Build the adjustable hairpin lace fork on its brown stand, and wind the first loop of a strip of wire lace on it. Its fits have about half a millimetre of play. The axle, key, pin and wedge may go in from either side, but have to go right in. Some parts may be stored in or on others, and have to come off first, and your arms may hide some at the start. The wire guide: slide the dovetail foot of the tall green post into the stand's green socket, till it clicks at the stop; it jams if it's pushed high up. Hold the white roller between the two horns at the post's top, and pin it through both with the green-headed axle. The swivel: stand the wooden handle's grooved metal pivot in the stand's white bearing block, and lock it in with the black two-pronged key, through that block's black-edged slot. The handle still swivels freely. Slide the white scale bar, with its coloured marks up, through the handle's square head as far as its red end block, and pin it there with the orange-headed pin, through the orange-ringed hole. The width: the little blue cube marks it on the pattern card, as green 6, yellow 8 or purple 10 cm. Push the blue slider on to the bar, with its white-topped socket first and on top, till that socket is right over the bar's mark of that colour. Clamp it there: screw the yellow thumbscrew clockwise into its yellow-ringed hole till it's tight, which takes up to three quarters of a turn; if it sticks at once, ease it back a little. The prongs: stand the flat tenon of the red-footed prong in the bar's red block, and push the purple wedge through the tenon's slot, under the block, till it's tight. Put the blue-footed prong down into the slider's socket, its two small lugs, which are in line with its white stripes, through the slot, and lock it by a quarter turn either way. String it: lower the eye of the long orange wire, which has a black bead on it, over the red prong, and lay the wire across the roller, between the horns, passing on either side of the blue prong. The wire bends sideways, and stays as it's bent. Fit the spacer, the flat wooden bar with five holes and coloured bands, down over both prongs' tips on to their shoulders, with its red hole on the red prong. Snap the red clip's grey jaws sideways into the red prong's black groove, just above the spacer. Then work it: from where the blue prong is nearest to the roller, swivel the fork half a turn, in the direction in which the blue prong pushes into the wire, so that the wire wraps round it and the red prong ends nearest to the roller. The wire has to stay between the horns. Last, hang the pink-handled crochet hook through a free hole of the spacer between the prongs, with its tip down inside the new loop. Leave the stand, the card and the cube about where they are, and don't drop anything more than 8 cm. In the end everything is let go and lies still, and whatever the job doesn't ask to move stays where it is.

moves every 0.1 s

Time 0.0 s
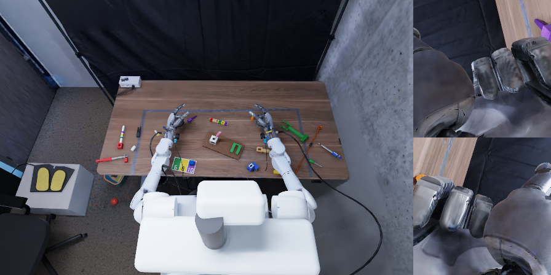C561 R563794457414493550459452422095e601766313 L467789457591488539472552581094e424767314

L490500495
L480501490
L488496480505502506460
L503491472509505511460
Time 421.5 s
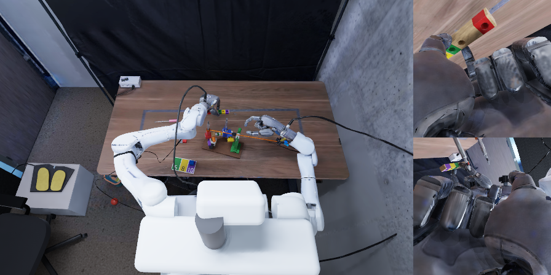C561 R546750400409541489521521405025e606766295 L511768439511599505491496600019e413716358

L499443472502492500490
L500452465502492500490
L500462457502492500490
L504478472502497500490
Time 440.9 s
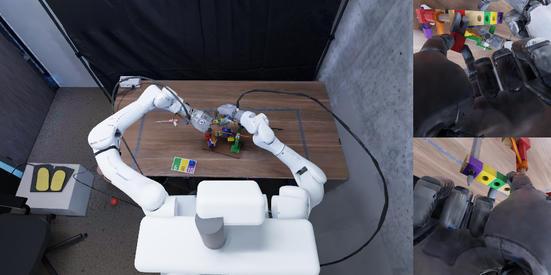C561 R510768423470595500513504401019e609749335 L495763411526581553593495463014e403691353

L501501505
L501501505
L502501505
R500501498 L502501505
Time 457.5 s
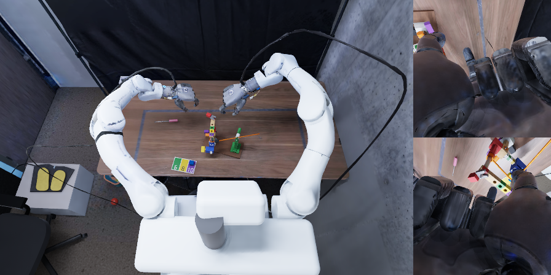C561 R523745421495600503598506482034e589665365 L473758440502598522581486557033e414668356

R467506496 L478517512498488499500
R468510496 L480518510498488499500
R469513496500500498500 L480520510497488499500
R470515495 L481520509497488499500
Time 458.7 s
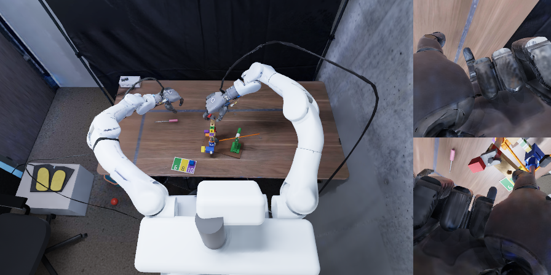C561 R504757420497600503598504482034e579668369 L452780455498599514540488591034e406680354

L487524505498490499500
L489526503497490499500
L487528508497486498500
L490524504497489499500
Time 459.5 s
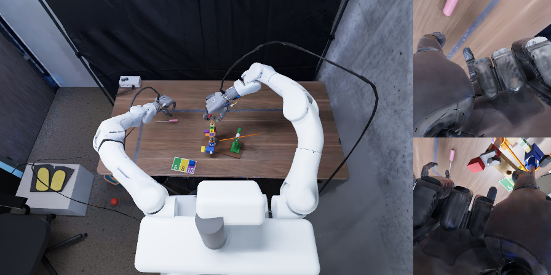C561 R504757420497600503598504482034e579668369 L442799461497600508508492599034e407690356

L497524503498490498500e502518502
Re495497500 L495526502498490498500
Re495497500 L495520499498494500500
R502500502 L500514500499496500500
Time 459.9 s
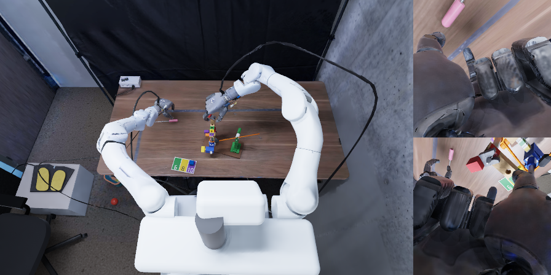C561 R504757419497600502598503483034e578668369 L440806462498600505496495600034e408696357

L501512502499497500500
L501513501499497500500
L501511501
L502509500500498500500
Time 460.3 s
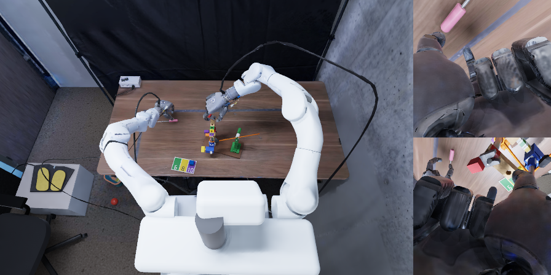C561 R505757420497600502598504482034e578668369 L439810463498600505492495600034e409698358

L501508501500498499500
L502508500499498499500
L502509500
L502506501
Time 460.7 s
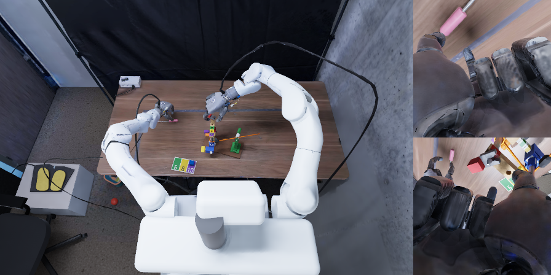C561 R504757420497600502598504482034e578668368 L439813463499600504489496599034e410700358

L502503500
L503500500
L503500501
L503500501
L503500500
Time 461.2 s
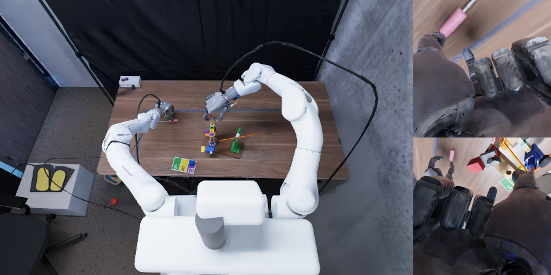C561 R504757420497600502598504482034e578668368 L439814463499600504489496599034e410701358

hold
hold
hold
hold
R499509500500499499500 L500510501500499500495
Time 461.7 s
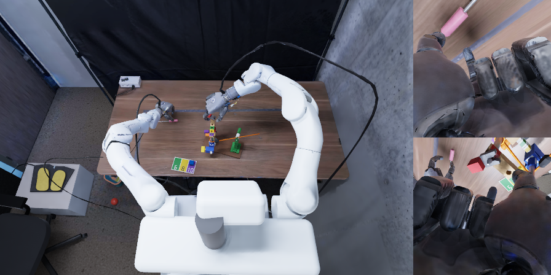C561 R504757420497600503598504482034e578668369 L440814463499600504489496599033e410701358

R498517499501498499500 L499519502500499500495
R498519498 L499522500
R498515497 L499520498
R498512498500499499500 L500516499
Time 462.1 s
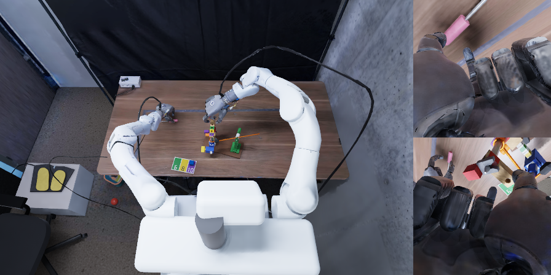C561 R504763420498600504599503484034e577670370 L439820464499600504488496599031e413706360

R499511498 L499514500
R499509499 L500512500
R500508499 L500510499
R499508499 L500509499
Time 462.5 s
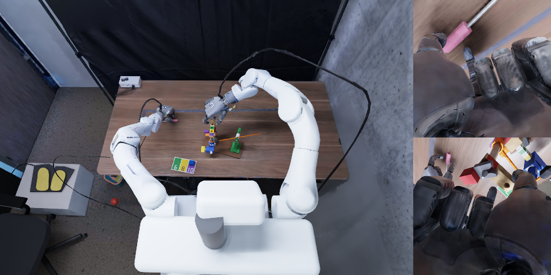C561 R504766420498600504599502484034e576672370 L439824464499600504488496599031e415710360

R500508499 L500509500
R500508498 L500508500
R500505499499499500464 L500505499500500500469
R500503499499499500464 L500502499500500500469
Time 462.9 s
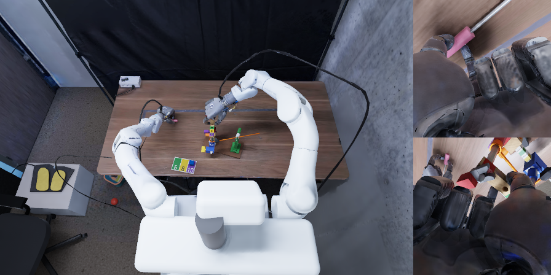C561 R504768420498600504599502485020e576673370 L439827464499600504488496599013e416712360

R500502499500500500484 L500500500500500500490
R500502498500500500484 L499501500500500500490
R501502498500500500484 L499501500500500500490
R502502499
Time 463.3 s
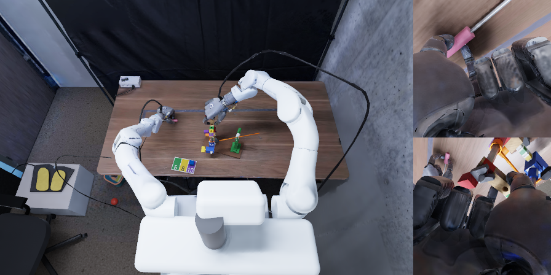C561 R503768420498600504599503485020e576673370 L439827464499600504488496599013e416712360

R502503499
R501503499
R501502499
R501502499
R501502499
R501502499
R501502499
R501502500
R501502500
R501502499500508499490 L500488499500500498490
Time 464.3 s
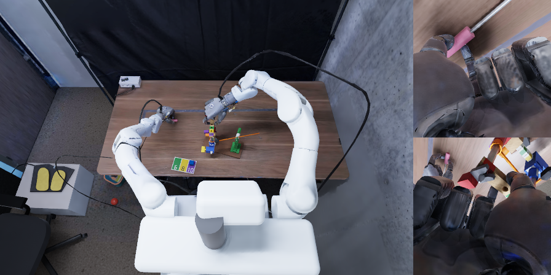C561 R503768420497600504598503483020e577672370 L439826463500600504489496599013e415711360

R500502499500516499490 L501476499500501497490
R503503498499519499490 L500464500499502491490
R503502497499518499490 L500457501498502485490
R503503496500519499490 L497457500498501483490
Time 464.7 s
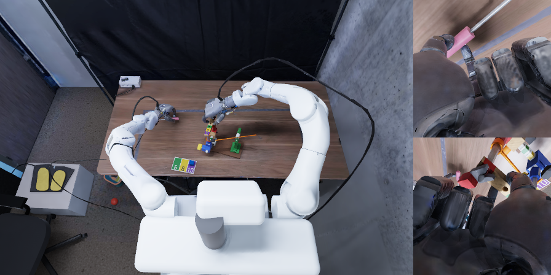C561 R502768421498600504590503457020e586664366 L442815461515599499493502600013e410707358

R502502496500519499490 L496458499498501483490
R502502496499519499490e517487489 L498459497498501483490
R502502496499519499490e515490490 L499461496498501483490
R501502496500519499490 L500464494497502483490
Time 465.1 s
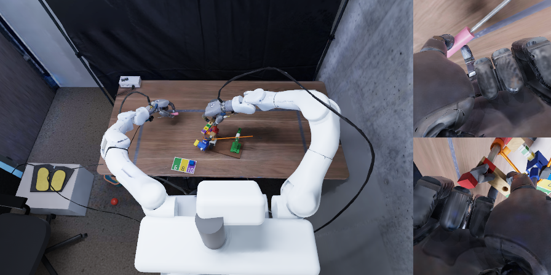C561 R502768422500600505574503433020e591659362 L444799459539592494497507600013e407708355

R500502495500518499490 L500465494497502484490
R500502495499518500490 L500466494497502484490
R500502496499519500490 L501467492497502483490
R500502496499519499490 L502468492497502483490
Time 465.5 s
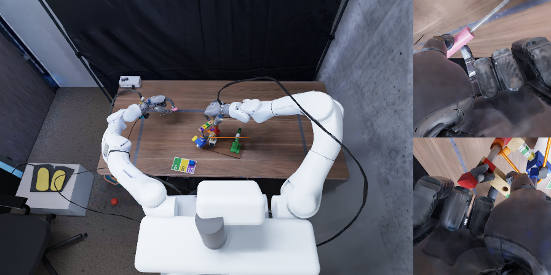C561 R502768422501600504552503415020e591655360 L446784456560579488504512599013e407714354

R499502495499518499490 L506470491497503484490
R498502496500518500490e494505505 L507470491497503483490
R497502496500519500490e493509508 L508469491497502483490
R497502496499519500490 L508471490497502483490e500513495
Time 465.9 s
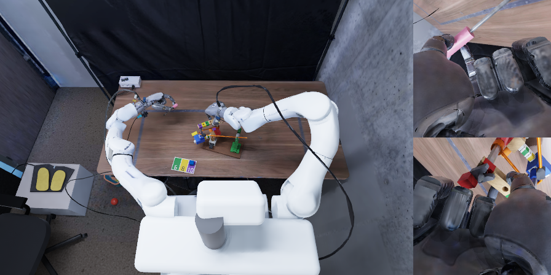C561 R503768422503600504526504404020e588657362 L449771452576562482511515598013e409720353

R496502496499518500490 L507467490497503483490e499511495
R496502496499518500490 L505466491497502482490
R495502496499519501490 L505467491497502482490
R495502497500519501490 L506468489496503483490
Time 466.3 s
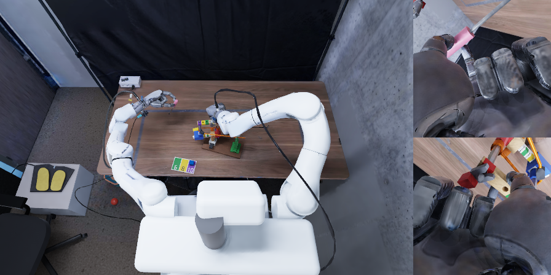C561 R503768423504600503502503400020e582661365 L452759448587544477518516597013e409723351

R495502498500519501490 L507466489496503483490
R495502498499519501490 L507465489497503483490
R495502498499518501490e471514507 L506466489497503483490
R495502498499511501490e477498500 L503479493498502490490
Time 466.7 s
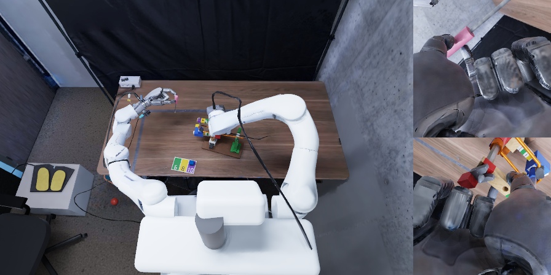C561 R502768423504600503473504404020e572669370 L456745444594519471527515595013e405723348

R498502499499509500490 L503483493499502492490
R502502500499511500490 L504480493499501490490
R501502500499511500490 L505480493498501490490
R501502500499508499490e477484492 L503486495498501493490
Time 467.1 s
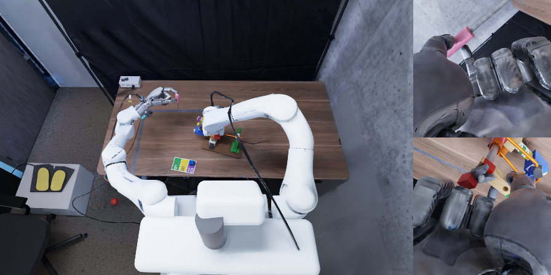C561 R502768423503600502460503408020e565668369 L458739441595507468531514594013e403723346

R500502499499504499490e481479490 L503489496499501495490
R503502499 L505491496500501496490
R503502499 L506493496500500497490
R502502498e491485492 L504493497500500497490
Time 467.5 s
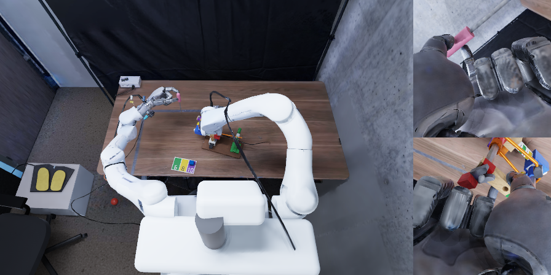C561 R501768423504600502458503409020e561663367 L460736440595502467532513594013e402723344

R502502498e488481490 L504494496
R503502498 L504495496500500498490
R502502498 L504494496500500497490
R502502498e493490494 L502495498
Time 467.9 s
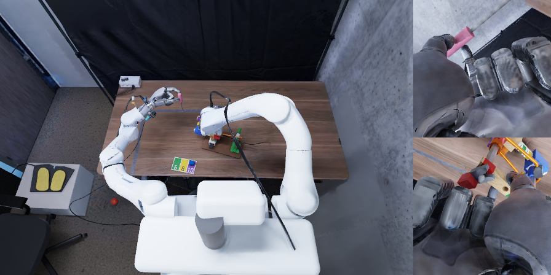C561 R501768423504600502459503409020e558659364 L462735438594499467533512594013e401722343

R502503498e493491494 L500497499
R503502498 L499498500
R502502498 L498498500
R502502498 L499498500
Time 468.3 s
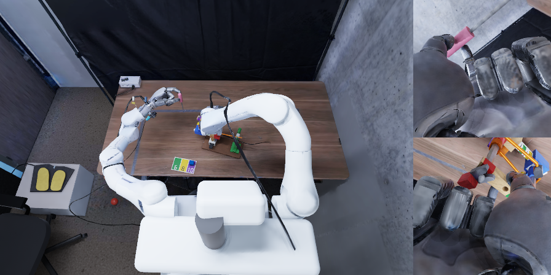C561 R502768423504600502459503409020e556657363 L462734438594498467533512594013e401722343

R502503498 L499498500
R502503498
R502502498
R502502498
R502503498
R502503498500500500522 L502498500
R502502498500500500522 L504497499
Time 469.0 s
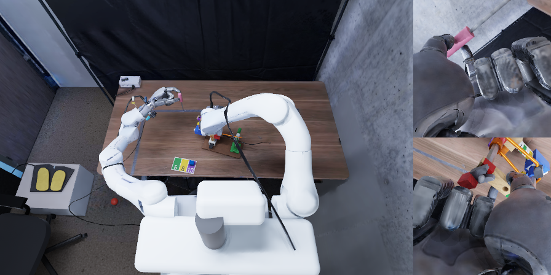C561 R502768423504600502459504409026e556657363 L463734438594498467533512594013e400722343

R501503497499500500515 L512493496
Re494494495 L518490493
R501489501e496487492 L525487489
R502478502 L530486488499501500490
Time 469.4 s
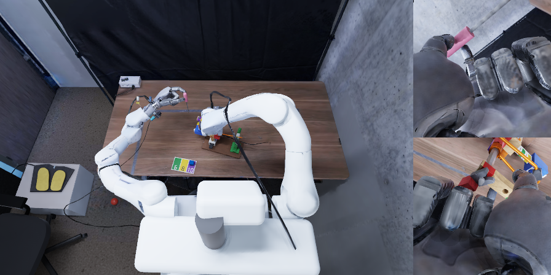C561 R502767422504600501459502409035e556654361 L471731436595498467532513594013e397719341

R500481502 L521490491
R507479500 L519493492
R517475499 L523496493
R517475501 L523497491
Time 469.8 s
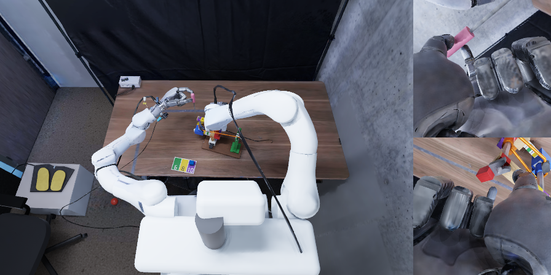C561 R507759423504600501458503409035e561648358 L480728432594498467533513593013e396716340

R520481499 L519498492
R527484498 L517501494
R529485499 L517503493
R531488499 L513507495
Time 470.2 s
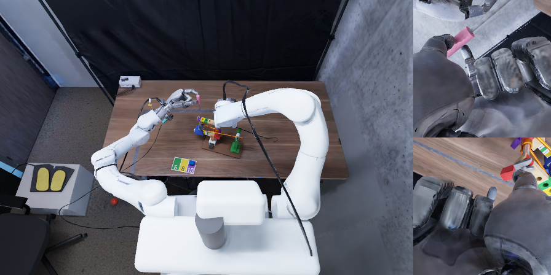C561 R517752423504600501459503409035e571643355 L486728430594498467533513594013e395716339

R532490498 L509510497
R530492498 L507512498
R517495498 L505510499
R514497498e509493492 L503507499
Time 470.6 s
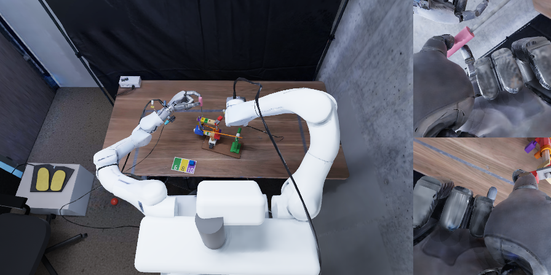C561 R527750422504600501459503409035e580641352 L488731429594498467533513593013e396718340

R514498498e509494492 L502506500e501507498
R516498499 L501506500e501507498
R513499499 L501506500
R510500499 L501506499
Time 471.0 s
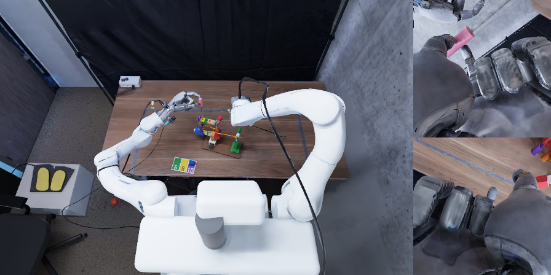C561 R532749422504600501459503409035e584640350 L488733429594498467533513593013e397719340

R508500499 L502504500
R507500499 L502503500
R507499499 L502503499
R507499499 L501503499
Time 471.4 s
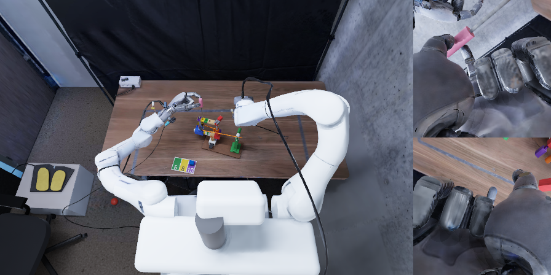C561 R535749422504600501459503409035e587639349 L488734429594498467533513593013e397720340

R504499499 L501502500
R501500499
hold
hold
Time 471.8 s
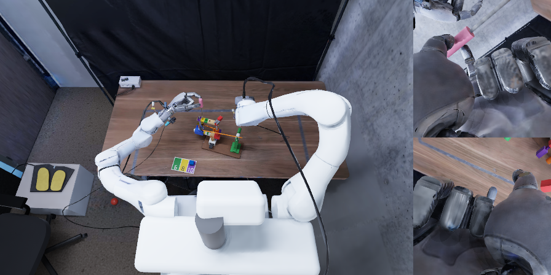C561 R536749422504600501459503409035e588639349 L488734429594498467533513593013e397720340

hold
hold
hold
R504503503496504505463
R508506506491507511463
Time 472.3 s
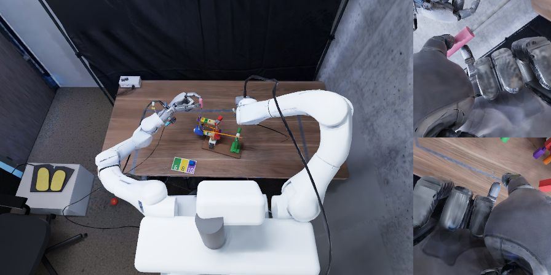C561 R536749422502600499458500409008e589639349 L489734429594498467533513593013e397720340

R512510510489509514492
R511514508489510514500
R510516507489510513500
R509516507489509513500
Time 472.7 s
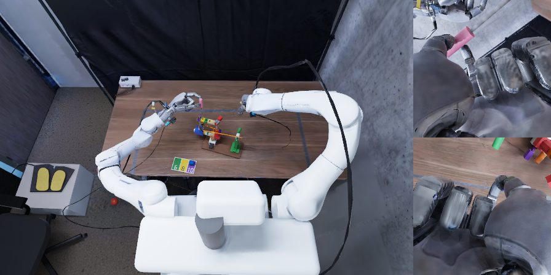C561 R540754425479596483448474418000e600646349 L489734429594498467533513593013e397720340

R509516507489509513500
R509517507489510513500
R508517507489510514500
R508518506489509514500e518526505
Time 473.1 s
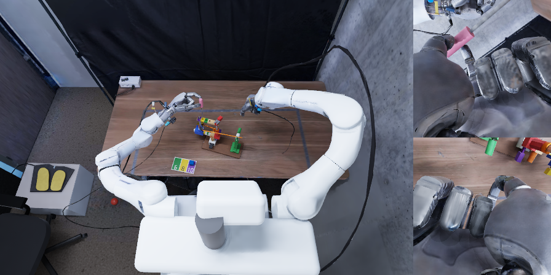C561 R542760428458587473446452431000e607654350 L489734429594498467533513593013e397720340

R509518506489509513500
R507518506489509513500
R506517506489509514500
R507518506489510514500
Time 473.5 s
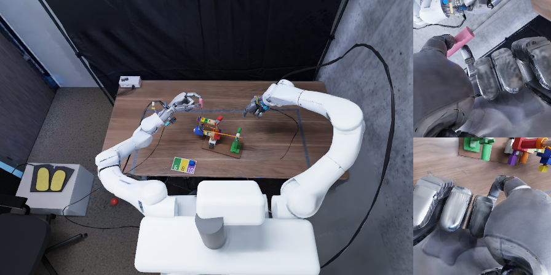C561 R545766430439572466450432446000e611663352 L489734429594498467533513593013e397720340

R508519505488510513500
R508519505488509513500
R508519506489509513500
R508520505489510513500
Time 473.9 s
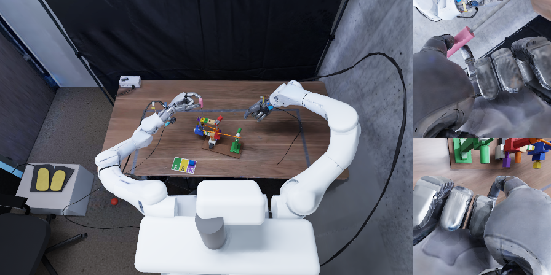C561 R547772431423553465459416464000e613672355 L489734429594498467533513593013e397720340

R507520504489510513500
R507520505489509513500
R506520505489509513500
R506520505489509513500
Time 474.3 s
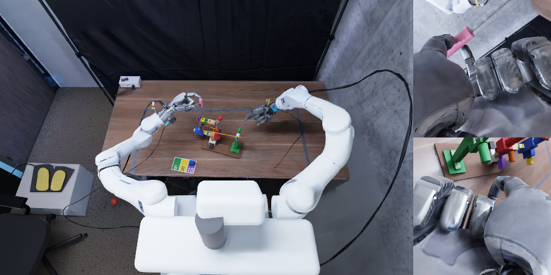C561 R549778433410531469473405482000e613682358 L489734429594498467533513593013e397720340

R505519504490508512500
R505517503491507510500e498529505
R503514502493506508500
R501508502496504505500
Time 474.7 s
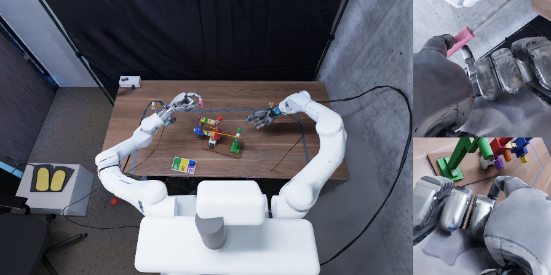C561 R550784434405516474485401495000e612692360 L489734429594498467533513593013e397720340

R501507501496503504500
R501507502496504505500
R501510501495504505500
R502510500495504506500
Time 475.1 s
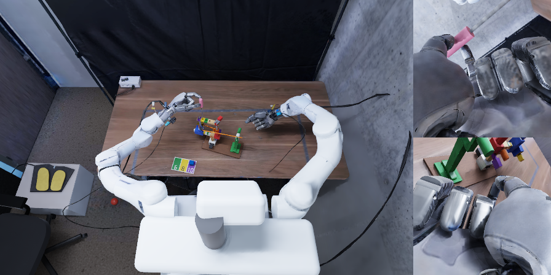C561 R551786434403509478490400500000e611696360 L489734429594498467533513593013e397720340

R501508501496503505500
R501506500498502502500
R499503500
hold
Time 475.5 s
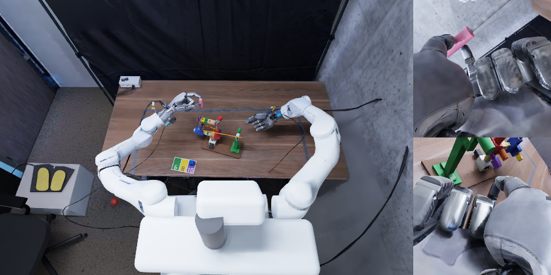C561 R551787434402505480495400504000e610699361 L489734429594498467533513593013e397720340

hold
hold
R491501495
R484501491499500500500
R483499490
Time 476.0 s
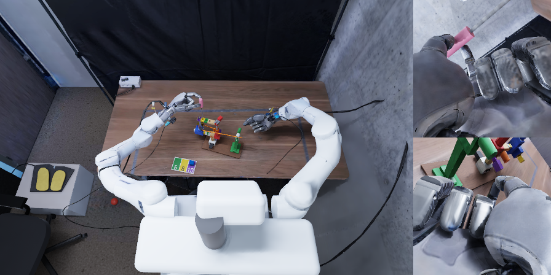C561 R547788432402505480494400505000e611698360 L489734429594498467533513593013e397720340

R487497492499500500500
R490498492
R491498493
R494498496
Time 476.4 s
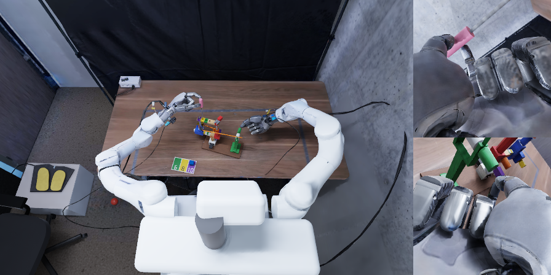C561 R544788429402505480494400506000e613697359 L489734429594498467533513593013e397720340

R496498496
R497498495
R497498493
R498498495
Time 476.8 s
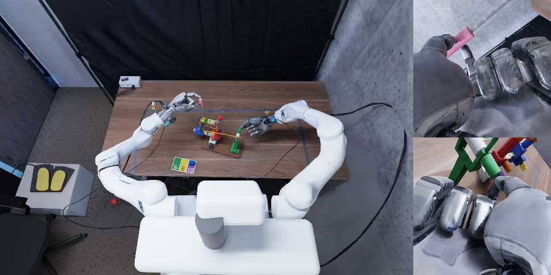C561 R542788427402505480494400505000e615696358 L489734429594498467533513593013e397720340

R499499496
R499499496
R499499497
hold
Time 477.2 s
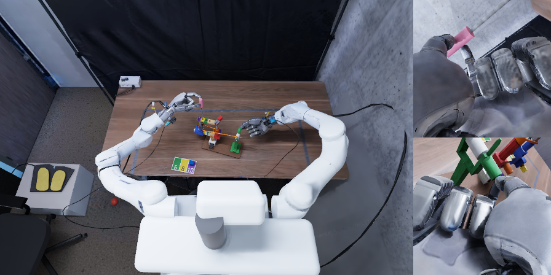C561 R542788426402505480494400505000e616696357 L489734429594498467533513593013e397720340

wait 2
R501500501
R501500503
R496502512501498499500
R490504520501495498500
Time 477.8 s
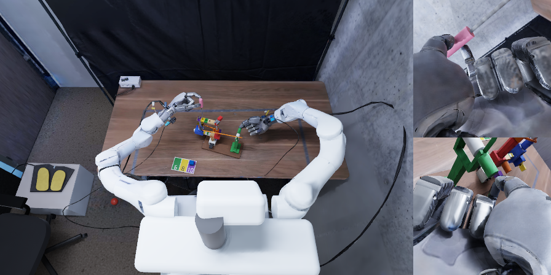C561 R541788428403505478494400505000e612696359 L489734429594498467533513593013e397720340

R480511519502493497500
R474517515503493497500
R477516508501494498500
R477518508501494497500
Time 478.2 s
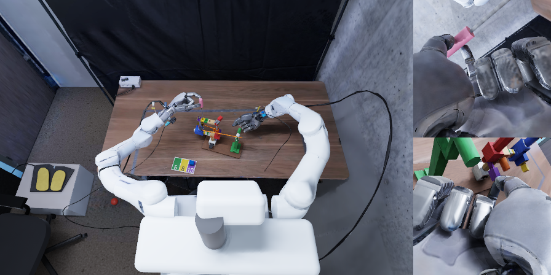C561 R532793434405509469490401501000e599702367 L489734429594498467533513593013e397720340

R476522510502493497500
R478519507502494498500
R482520506502495498500
R485519506502495497500
